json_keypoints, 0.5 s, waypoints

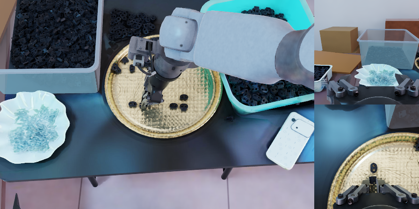R 579 -157 14, 6 30 -95, 94 -34 -4, 14. L 416 194 144, 95 -18 -25, -18 -98 2, 90. Camera 165 -58 915, 40 -13 -90, -31 -95 0
{"right": {"points": [571.9, -192.9, 128.8, 563.1, -151.6, 15.2, 595.5, -163.2, 13.7]}, "left": {"points": [302.4, 216.5, 174.7, 406.2, 140.5, 145.3, 426.5, 248.3, 143.1]}}

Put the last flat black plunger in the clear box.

{"right": {"points": [575.1, -185.0, 198.3, 582.5, -147.7, 84.0, 601.4, -154.4, 84.8]}}
